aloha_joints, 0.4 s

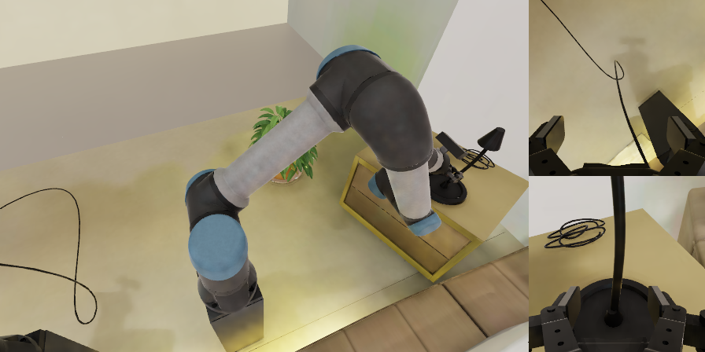R joints -277 -40 99 -209 -87 2, 50 -1051 504, -5 -86 -51, -99 10 -7, 56. L joints -203 -117 116 -90 -91 18, 332 250 751, 1 -2 -100, -66 -75 1, 85. Camera -279 -233 1152, 62 -26 -74, -39 -92 0
[-3.548, -2.041, 2.019, -1.570, -1.588, 0.317, 1.00, -4.839, -0.694, 1.734, -3.642, -1.516, 0.041, 0.66]

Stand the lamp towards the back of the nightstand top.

[-3.548, -2.041, 2.019, -1.570, -1.588, 0.317, 1.00, -4.839, -0.568, 1.539, -3.566, -1.519, 0.130, 0.45]
